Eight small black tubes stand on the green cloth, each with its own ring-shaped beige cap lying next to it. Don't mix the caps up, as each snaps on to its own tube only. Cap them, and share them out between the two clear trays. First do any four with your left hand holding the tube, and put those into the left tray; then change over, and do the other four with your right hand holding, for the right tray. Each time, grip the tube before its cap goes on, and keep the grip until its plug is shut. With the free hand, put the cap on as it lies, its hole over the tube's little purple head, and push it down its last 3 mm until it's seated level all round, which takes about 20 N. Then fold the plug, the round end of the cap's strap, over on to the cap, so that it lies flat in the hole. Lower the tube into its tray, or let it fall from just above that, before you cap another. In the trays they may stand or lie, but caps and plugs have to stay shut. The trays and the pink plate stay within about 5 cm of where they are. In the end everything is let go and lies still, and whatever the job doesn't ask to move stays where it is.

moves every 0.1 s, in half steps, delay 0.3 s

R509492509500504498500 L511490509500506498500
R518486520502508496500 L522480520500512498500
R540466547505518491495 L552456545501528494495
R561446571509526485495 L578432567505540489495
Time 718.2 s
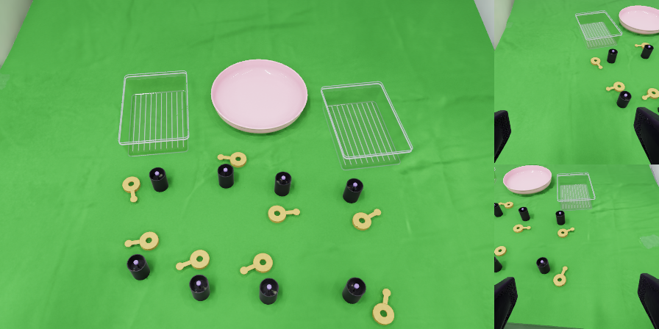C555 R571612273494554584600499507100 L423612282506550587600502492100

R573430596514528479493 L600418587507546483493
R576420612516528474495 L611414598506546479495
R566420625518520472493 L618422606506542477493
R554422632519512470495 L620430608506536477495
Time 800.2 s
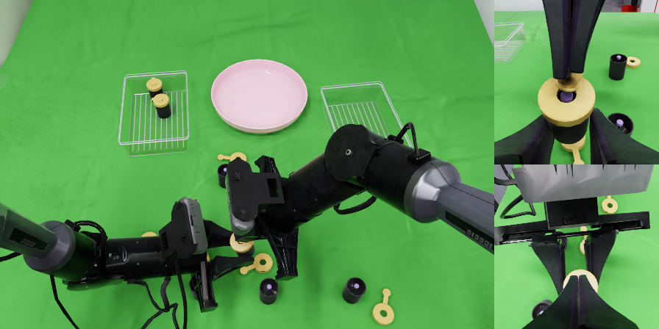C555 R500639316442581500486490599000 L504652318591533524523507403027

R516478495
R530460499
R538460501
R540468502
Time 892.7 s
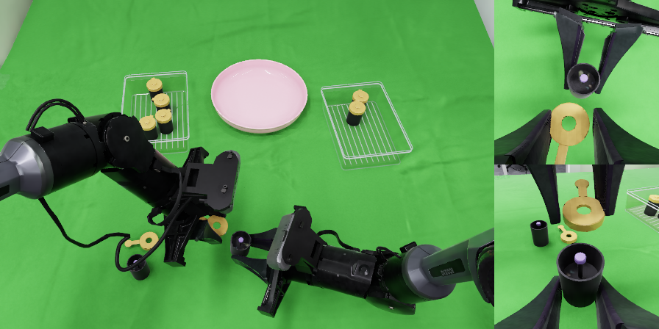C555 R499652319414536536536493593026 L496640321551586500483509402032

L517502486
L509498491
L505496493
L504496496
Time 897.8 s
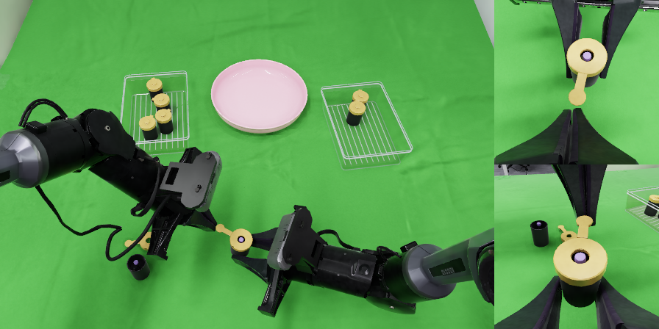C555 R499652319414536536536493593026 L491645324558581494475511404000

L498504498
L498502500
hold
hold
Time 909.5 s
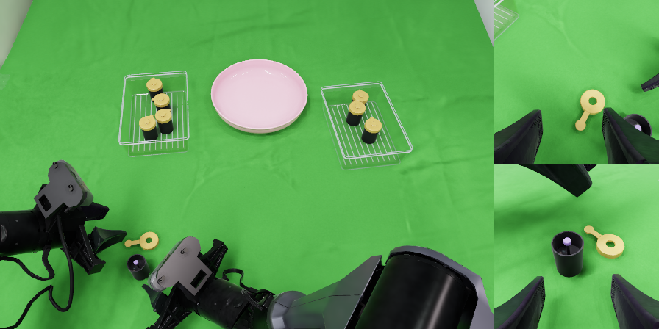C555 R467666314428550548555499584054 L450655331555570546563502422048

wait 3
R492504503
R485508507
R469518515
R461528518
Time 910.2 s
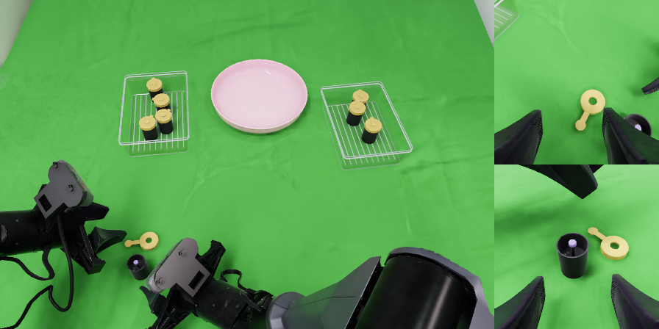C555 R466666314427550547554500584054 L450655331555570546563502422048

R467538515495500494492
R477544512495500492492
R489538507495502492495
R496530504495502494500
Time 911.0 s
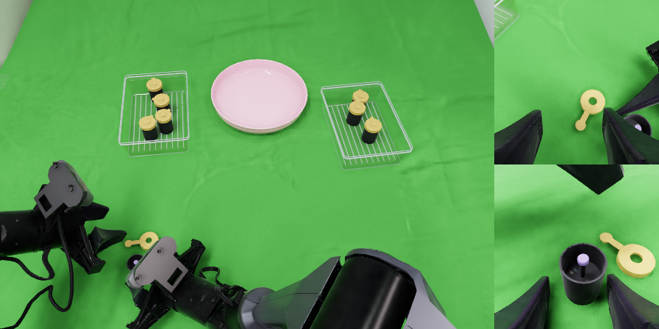C555 R458673317427550546553500585046 L450655331555570546563502422048

R508516499497502494482
R508514499497502494487
R508502499498502496487
R510490499498502496487
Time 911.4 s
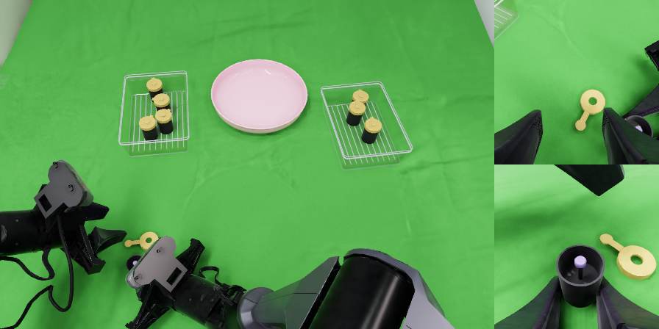C555 R458673317427550546553500585027 L450655331555570546563502422048

R514460495 L508502497500504498500
R518428494500500498490 L516502495500506498500
R533408505506498501490 L527510491500510498500
R544402520512498505490 L539518490498514498500
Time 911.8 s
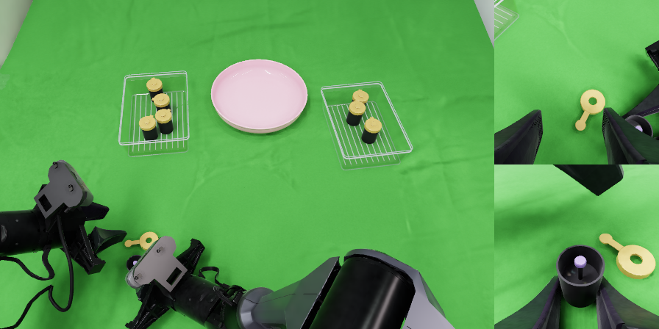C555 R458672317428551546554500584027 L450655331555570546563502422048

R578424539518494504490 L545534492498514498500
R606448557524492504490 L546544496496514498500
R627462547525486508490 L536548501498510498500
R633466530523478512490 L527548506498508498500
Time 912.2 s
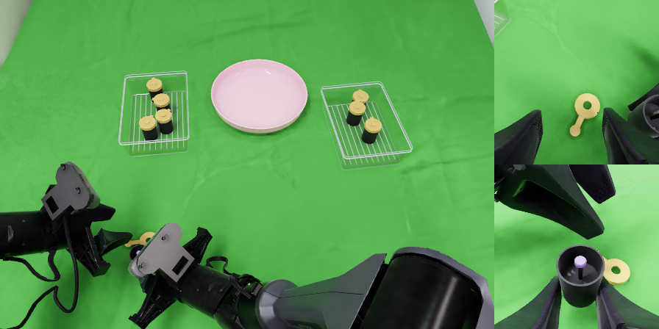C555 R463661318427550547553498585027 L453656330557569544560502420048

R624464493516472517490 L517536509
R611464466508470519490 L515524509
R578466453504474520490 L513510509
R552468455502480518490 L511502509
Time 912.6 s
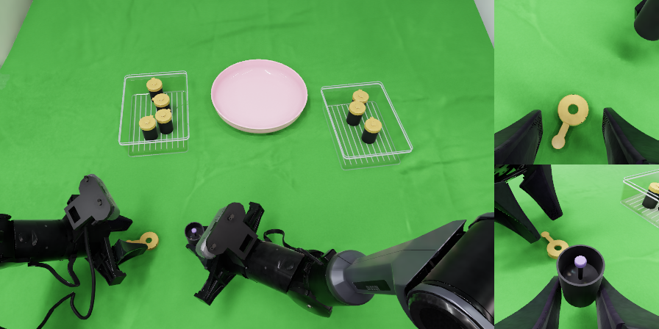C555 R482658326425545548549490587027 L458663329558571540556500417048

R526472472501488512490 L511500507
R509474485503494508490 L511500507
R501478494503496506490 L511500507
R502482496503498506490 L511500507
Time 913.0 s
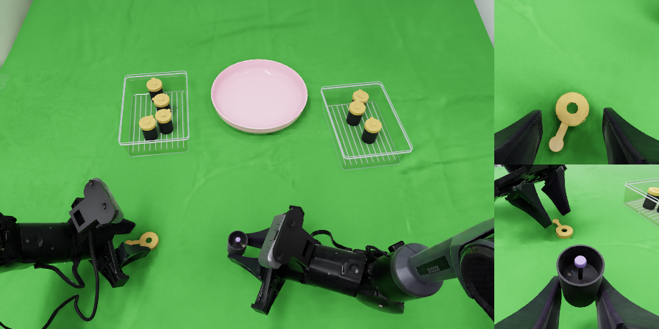C555 R498655321416538538538492592027 L458667329559571539556500417048

R502482496503500506490 L509498505
R502482498 L504498504
R502486498
R502492500
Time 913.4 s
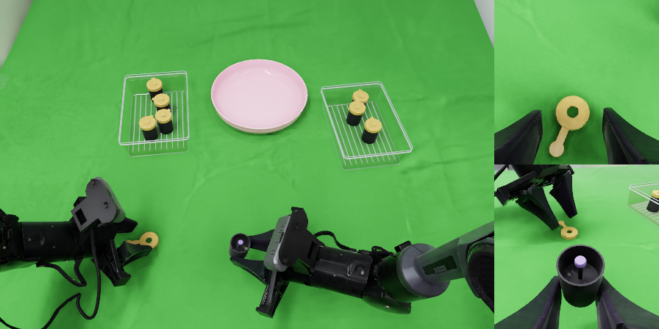C555 R498654319414537535535493593027 L459667330559570539555500417048

R500496500
hold
hold
hold
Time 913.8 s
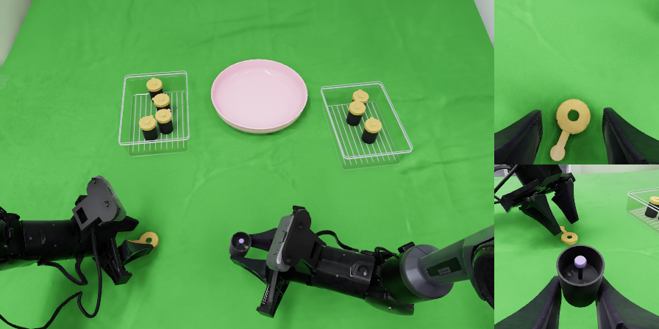C555 R499652319413535536535492593027 L459666331560570539555500416048

L504506500
R500500500498498498490 L508510499
R500502500 L512520501500502502500
R500502500 L512526503
R500504502 L506528503498502502500
R500504502 L502528502
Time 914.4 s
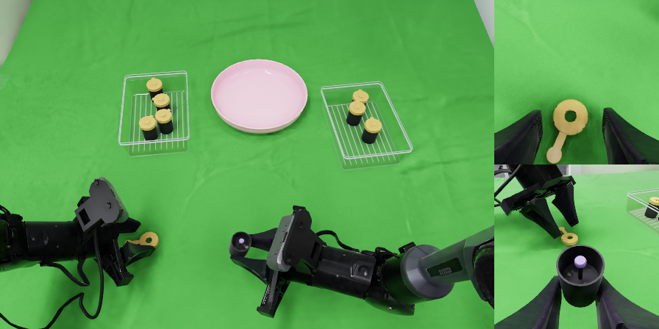C555 R499652319413534536535493593027 L460668330560570538554500416048

L498520502498502502500
L498514500
L498508500500500502470
L496508498500500502470
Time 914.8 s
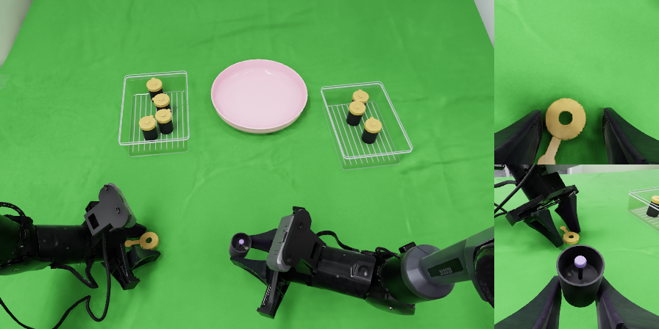C555 R499652318413535535535493593027 L462672330560571537553499415048

L496508498498498502484
L494510497498498502487
L494496497498498502487
L491482495498498500487
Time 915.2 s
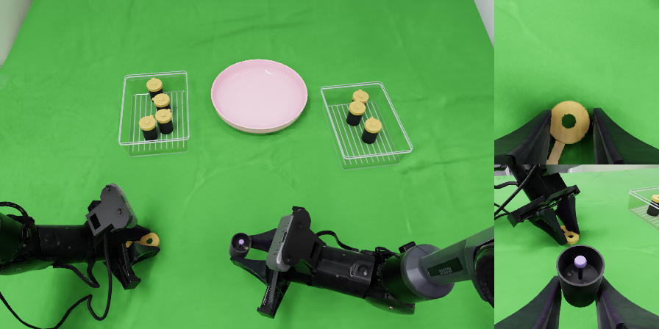C555 R499653318413536535535493593027 L462673331561570537552500415032

L487450493500496500490
L481420494502494502490
L469412517513488511490
L459420538522484518490
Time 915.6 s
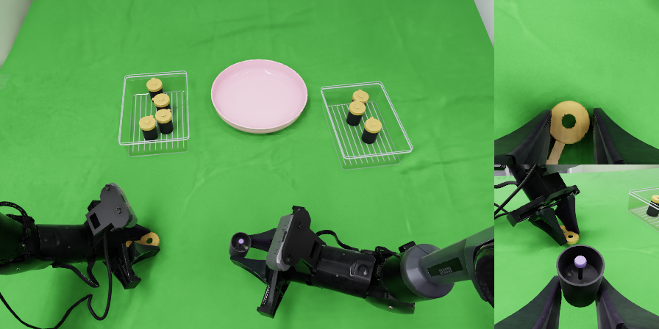C555 R499652318413535535535493593027 L462671331561570537552500415031

L445438575535480535490
L438448608545478548490
L438456610539480559490
L441460598530482564490
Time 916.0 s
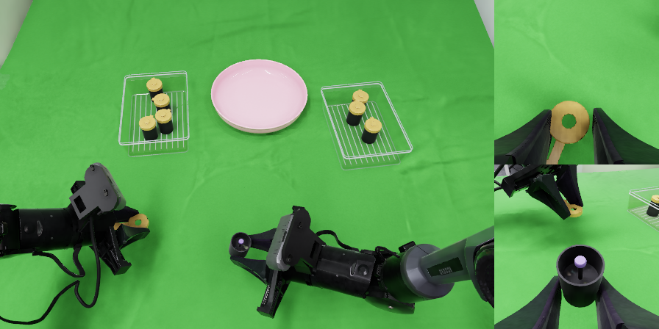C555 R499652318413535535535493593027 L459658334555570546556510417031

L461472560507488560490
L477482530495494553490
L490494505487498533490
L520502476472512525490
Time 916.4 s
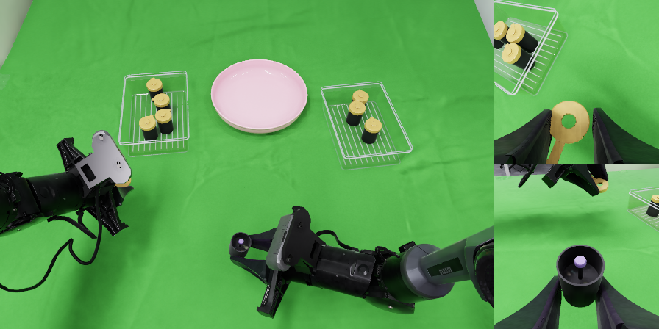C555 R499652318413535535535493593027 L451652351528572564553544428031

L550508451460524520490
L590502426453540508490
L614496407450548499490
L627484398453556486490
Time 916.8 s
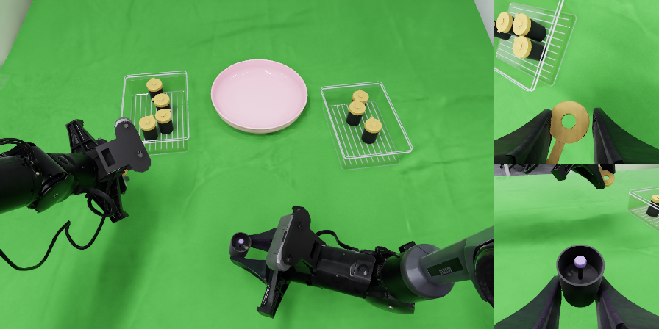C555 R499652318413535535535493593027 L451650352514580558541548423031

L633474396458558480490
L631458396465562471490
L629446396469562467490
L619444401477558464490
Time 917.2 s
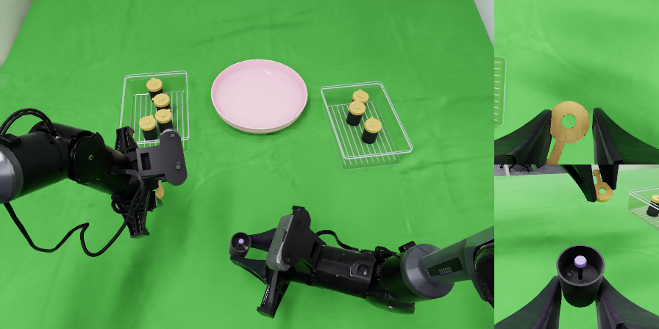C555 R499652318413535535535493593027 L470649340527591530517526405031

L610444408481554466490
L590466428488540473490
L571484445490526481490
L547500464493514489490
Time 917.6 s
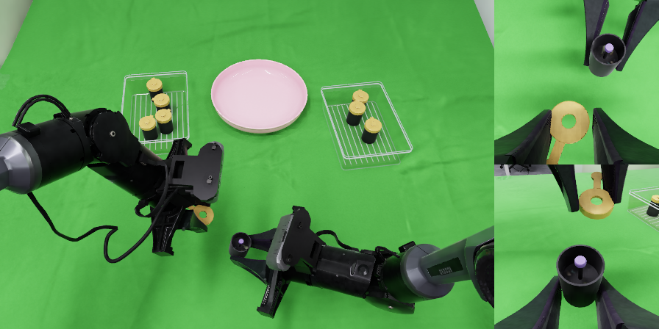C555 R499652318413535535535493593027 L491641325549587505488512401031

L530506477495506494490
L517502488
L507500493
L504498496
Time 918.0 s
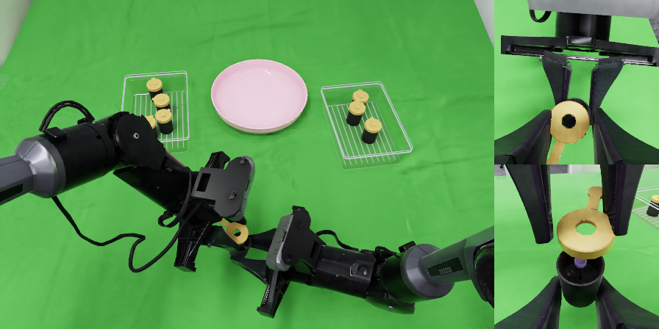C555 R499652318413535535535493593027 L501639318557582494476510404031

L502496498
L502496496
L502496496
L502498496
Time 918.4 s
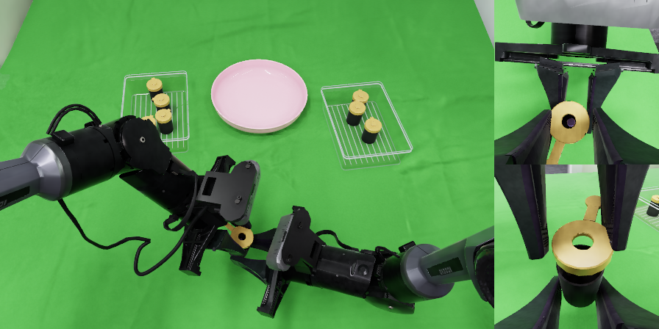C555 R499652318413535535535493593027 L503640316557582493475509404031

L500498496
hold
hold
hold
L498504498498500504490
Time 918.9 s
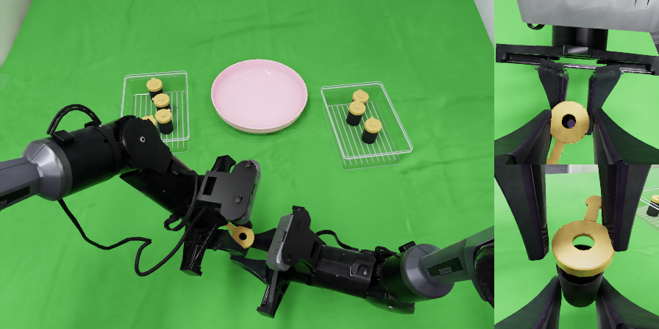C555 R499652318413535535535493593027 L503640316558581493475509404031

L498510498499498508490
L498516498499498508490
L496522502499498508490
L496520504
L497518506
R494478505505500506490 L484538501497502508490
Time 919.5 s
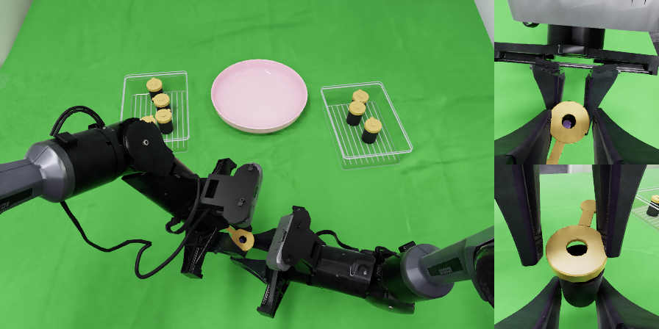C555 R499652318413535535535493593027 L503641315556583492475507403031

R489456507509500513490 L472558497495504514490
R485436509512498521490 L461574490492504521490
R481416510517498529490 L452586484488504525490
R479418510517498529490 L454582482488504523490
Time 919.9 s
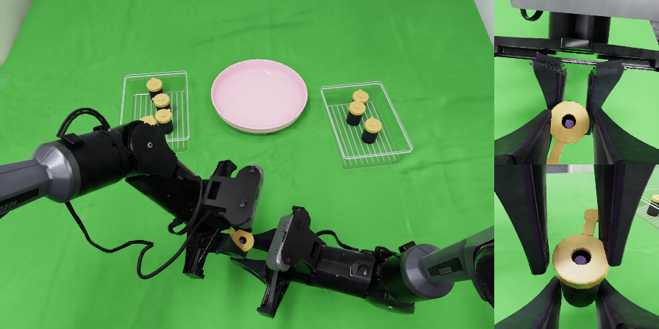C555 R499653318413536535535493594027 L503642316555583492476507403031

R481420510517498529490 L456574482488504523490
R481420510517498529490 L460570484488504521490
R481420510517498529490 L460570484488504521490
R487442507512498519490 L473548486491502515490
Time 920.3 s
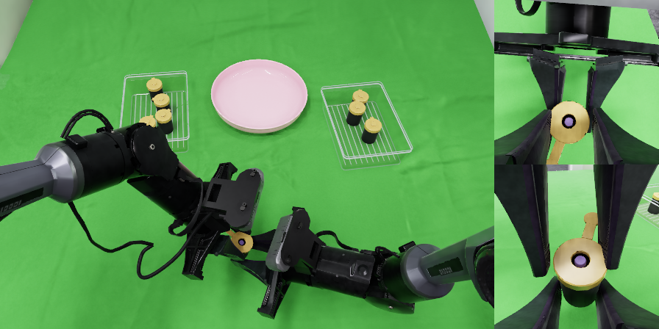C555 R499653318414537535535493594027 L503644316554584492474507404031

R491466507507500511490 L487524493497500506490
R496486502503500506490 L496506496498498502490
R500502500498500498490 L504488500500498496490
L500492500500498498515
L500494500500498500515
L500494500500498500516
R502510496 L498492498500498500508
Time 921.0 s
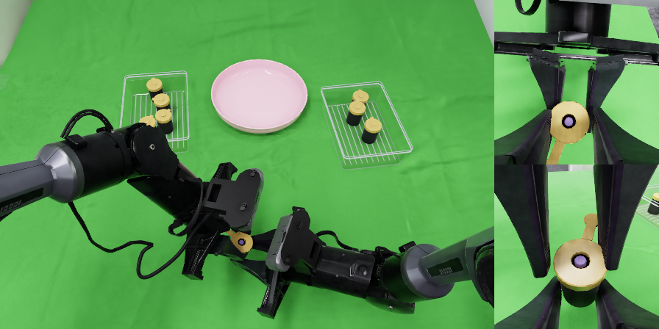C555 R499653318414536535535493594027 L503644316554584492474507404033

R501512494 L486492505
R502510496 L475492512
R502510496 L459496518
R504510496 L447500519
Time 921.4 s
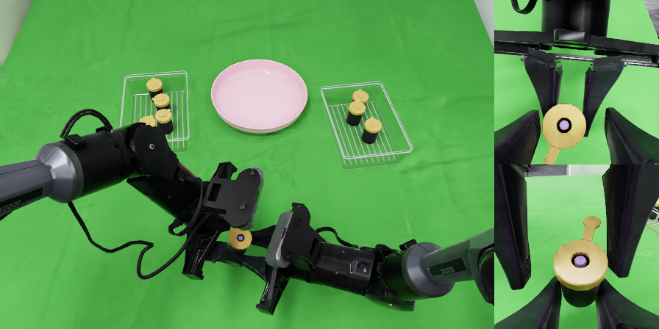C555 R498651319413535535535493593027 L503644316554584492475507404051

R504508496 L445508519498502500489
R502508496 L447512517498502500489
R502508496 L457514512498502500481
R502506496 L465516507496500500486
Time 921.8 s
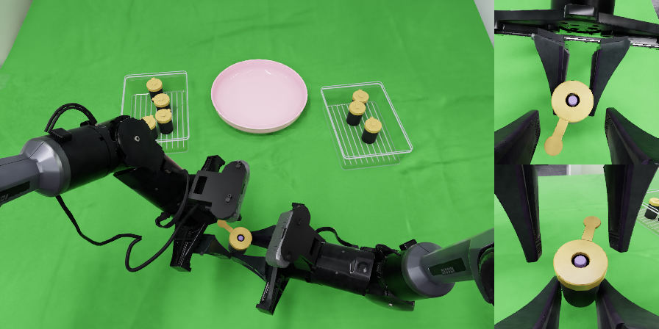C555 R498651319413535535535493593027 L499643319554584493476508403052

R502506498 L476510502496500500475
R502504498 L486508497496500502481
R502504498 L493508495496502502482
L493508493494500503490
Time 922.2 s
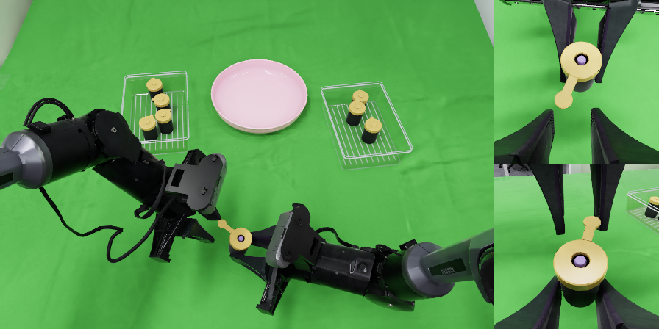C555 R498651319414536535535493593027 L492645323555583494476509403029

L493506493
L493506493
L493506495
L496506498
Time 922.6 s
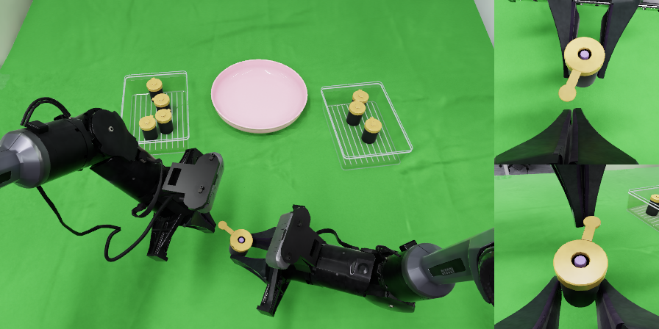C555 R499652319414536535535494593027 L491645323555583494476509403000

L496504498
hold
hold
hold
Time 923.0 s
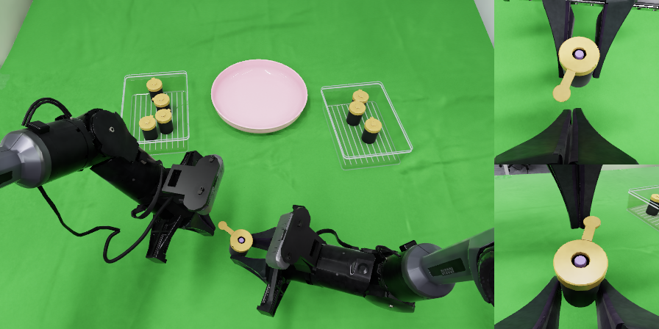C555 R499652319414536535535494593027 L491645322554583492475507403000

L506498501
L512496503
L516486503
L522474504
L526464500
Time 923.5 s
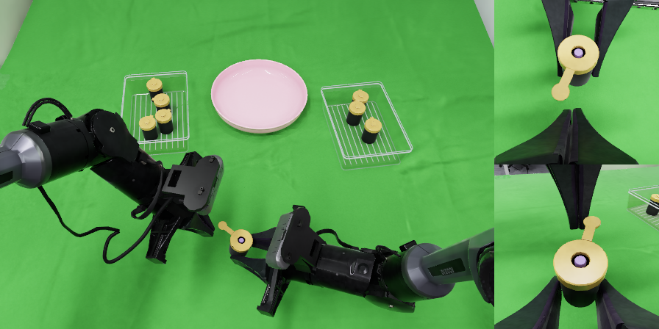C555 R499652319414536535535494593027 L490646322554584492475506403000

L528458493
L531460489506502495500
L533458487506502495500
L539464486506502495500
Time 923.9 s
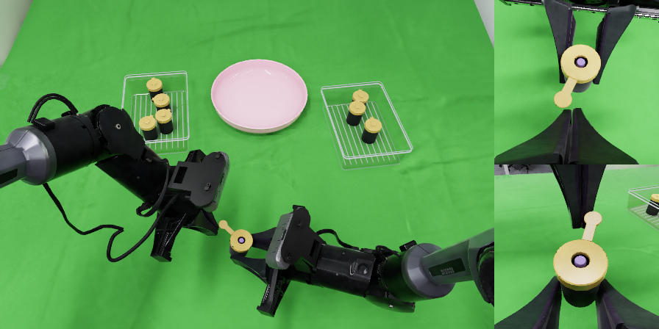C555 R499652319414536535535494593027 L492644322553584491476504403000

L543470486506502495500
L545478486506502495500
L547484490508500495500
L536496499510500495500
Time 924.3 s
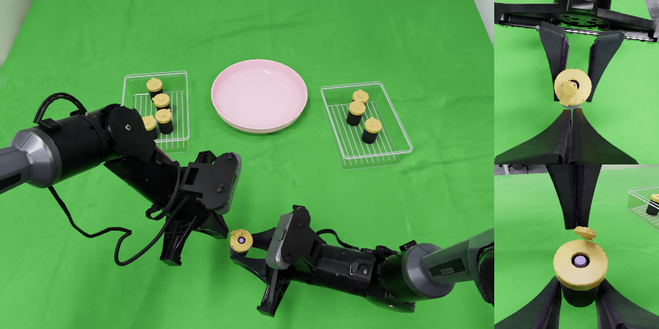C555 R499652319414536535535494593027 L497641319553584490476504403000

L527508508510498495500
L515514515508498497500
L509522511
R498496502 L505506508
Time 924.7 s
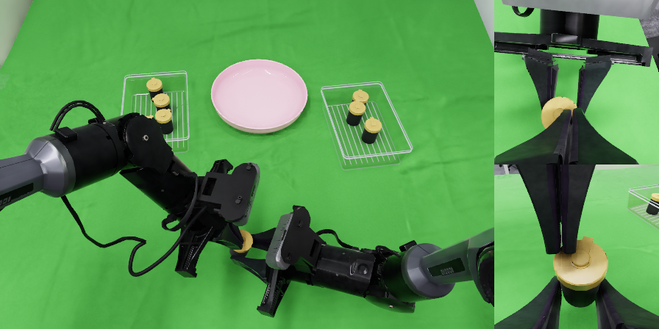C555 R499652319414537535535494593027 L502641315553584489474504403000

R498492502 L503488506
R496490502 L487468507
R496492502 L471450511
R498492502 L463448513
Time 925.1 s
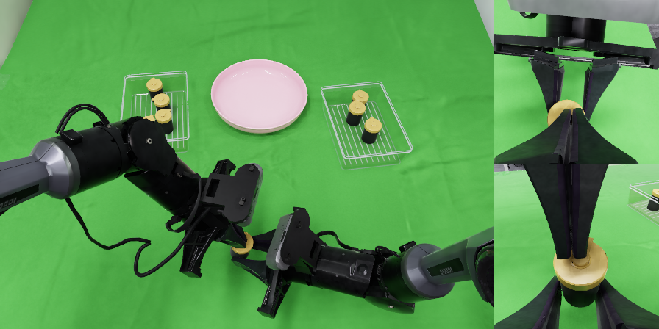C555 R499654318414538535535494593027 L502642316554584490475505403000

R500496504 L463450517506500495500
L479464514506500495500
L493474509508502495500
L501478508508502495500
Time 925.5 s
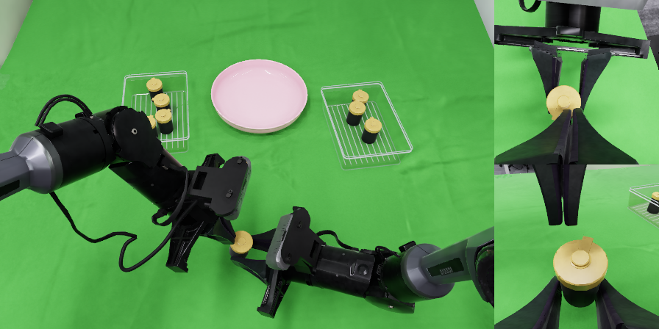C555 R499653318414537535535494593027 L498638316553584490475504403000

L505480506508502497500
L505482506506502497500
L505482506506502497500
L505484506506502495500
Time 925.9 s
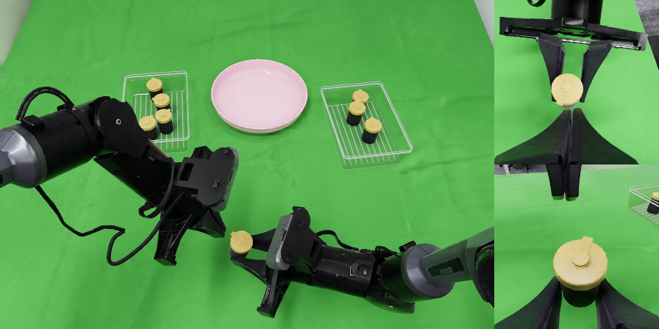C555 R499653318414537535535494593027 L495636317553584490476504403000

L504488504
L502494504
L502496504
hold
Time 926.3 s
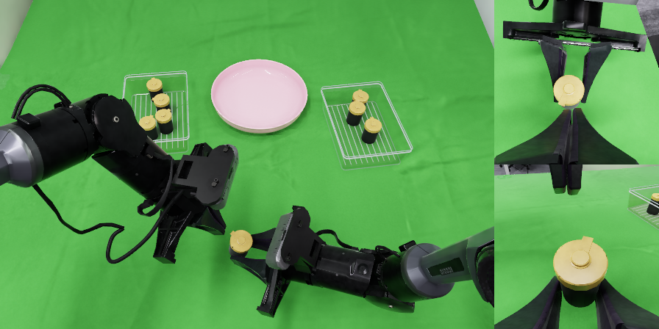C555 R499653319414536535535494593027 L495635318554584491476506403000

hold
hold
hold
hold
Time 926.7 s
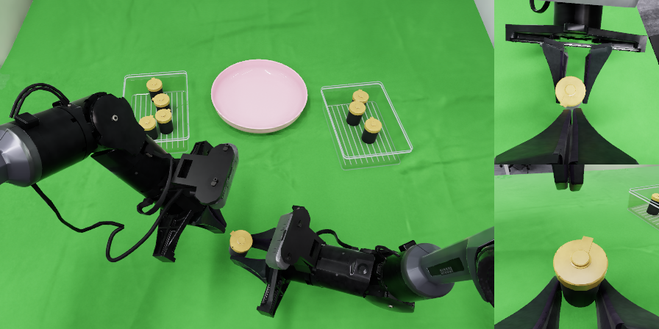C555 R499652319414536535535494593027 L495634318554584492475507403000

hold
R508502517502508498490 L494500503500494502514
R517502535502514496490 L488500505500490504506
R543504576503530490490 L471496511499478506500
R569506614503546486490 L455498514497470508500
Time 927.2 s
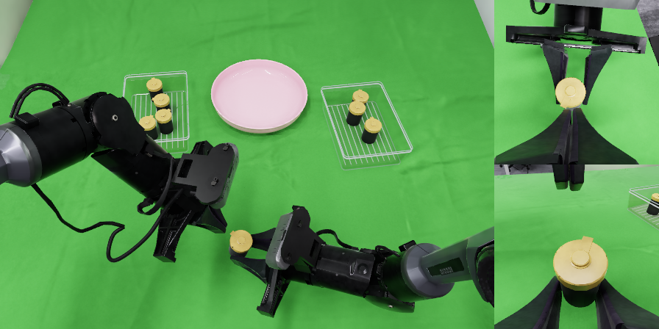C555 R499652319414536535535494593027 L496634318555583492475507403000

R595506636500560482490 L435500518497456510507
R611504640498566482490 L424500521497448512507
R626502631493568485490 L417500520497442512509
R638502624489568487490 L415498520499440510506
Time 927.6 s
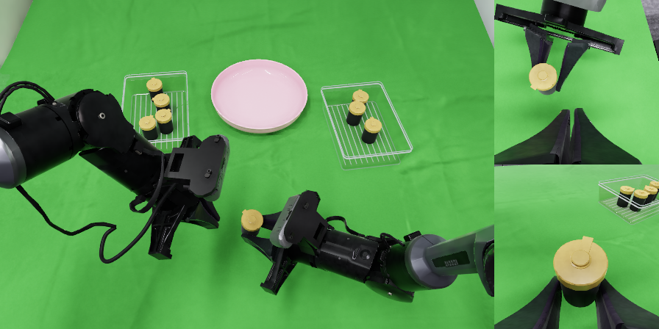C555 R503653328420539545545491589027 L493632319554584496482507402002

R648500609483570491490 L415498518499438508508
R655500596480572496490 L413498516501438506506
R660498578474574502490 L413498514500438504508
R663498566470576507490 L415498512502440502505
